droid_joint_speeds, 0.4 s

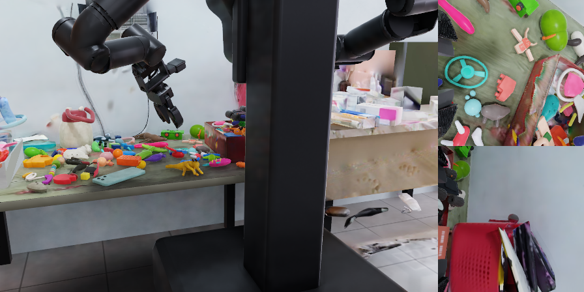R joints 72 -6 -7 -149 -9 -2 5, 265 -231 287, 95 13 -28, 13 -99 -1, 82. L joints 4 50 -27 -136 1 61 -30, 339 156 120, 36 -39 -85, -88 -45 -17, 38. Camera -1040 453 405, 91 -31 -26, -32 -95 0

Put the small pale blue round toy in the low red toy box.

[0.00, 0.00, 0.00, 0.00, 0.00, 0.00, 0.00, 0.00, -0.73, 0.12, -0.76, 0.16, -0.31, -0.04, -0.54, 0.53]
